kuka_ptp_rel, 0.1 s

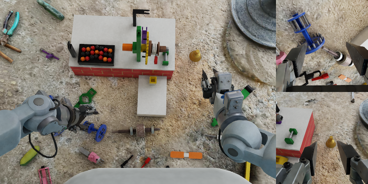R joints -47 25 -40 118 64 4 46, 427 -219 246, 81 10 -58, 12 -99 1, 33. L joints 41 -29 39 -104 -146 3 -41, 296 173 110, 9 -36 -93, 68 -66 32, 63. Camera 104 12 1201, 26 0 -97, -1 -100 0

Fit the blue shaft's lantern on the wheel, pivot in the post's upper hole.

R: GRIP(34.2)
L: PTP_REL {A1 0.36, A2 0.14, A3 -0.13, A4 0.41, A5 -0.44, A6 0.07, A7 0.16}
L: GRIP(63.8)
